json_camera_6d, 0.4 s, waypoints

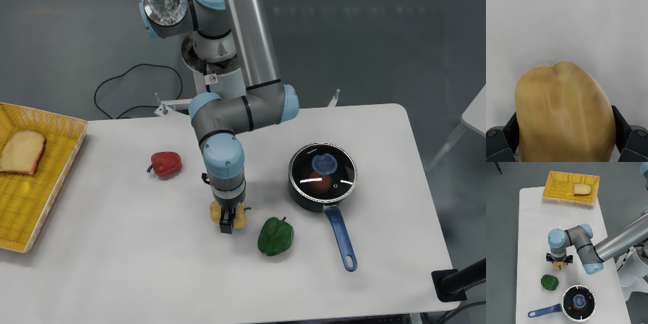R -28 127 1020, 2 47 88, 15 -87 47, 81. Camera 994, -2 -47 -88
{"arm": {"position": [-0.028, 0.127, 1.020], "rotation": [-0.989, -0.122, 0.090, 0.150, -0.872, 0.467], "gripper": 0.081}}

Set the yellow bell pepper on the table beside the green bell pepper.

{"arm": {"position": [-0.023, 0.143, 1.037], "rotation": [-0.988, -0.122, 0.089, 0.150, -0.872, 0.465], "gripper": 0.088}}
